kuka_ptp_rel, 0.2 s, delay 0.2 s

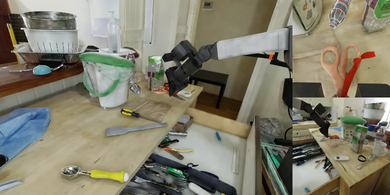R joints -14 128 110 -32 15 15, 532 -164 92, 55 -40 -73, -57 -82 2, 12. Camera 473 536 412, 22 -87 -44, -96 -27 4

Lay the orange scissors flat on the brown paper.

PTP_REL {A1 -0.30, A2 1.36, A3 -2.78, A4 4.33, A5 -1.07, A6 -1.08}
GRIP(0.0)
